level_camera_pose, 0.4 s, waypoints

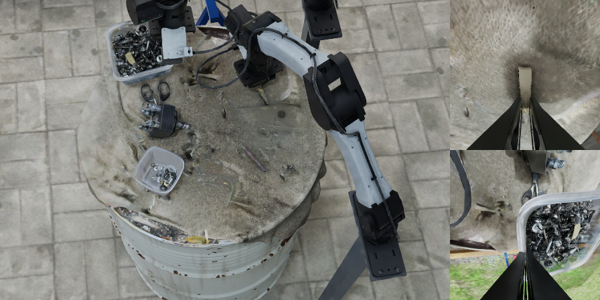R -133 1403 857, -16 99 -3, -97 -16 -20, 2. L 80 1520 811, 2 100 1, 91 -2 42, 15. Camera 1533, 0 92 38, 100 0 0
R467851464484599497403484480002 L520880453502600501591498542015

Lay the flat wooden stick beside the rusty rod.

R467851465484599497403484480000 L517869454501600499590499543000
